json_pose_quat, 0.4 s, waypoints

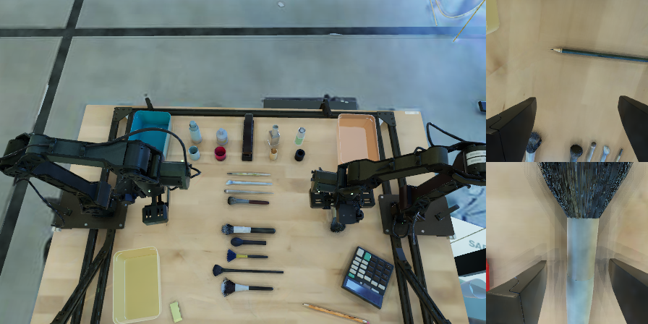R 29 -262 17, 0 -1 -100, -3 100 -1, 45. L -6 255 167, 0 0 -100, 99 17 0, 60. Camera -297 22 1046, 41 1 -91, 2 -100 0
{"right": {"position": [0.029, -0.262, 0.017], "rotation": [0.000, 0.013, -1.000, 0.003], "gripper": 0.045}, "left": {"position": [-0.006, 0.255, 0.167], "rotation": [0.001, 0.644, 0.765, -0.001], "gripper": 0.060}}

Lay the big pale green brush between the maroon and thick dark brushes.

{"right": {"rotation": [0.001, 0.014, -1.000, 0.003], "gripper": 0.000}}
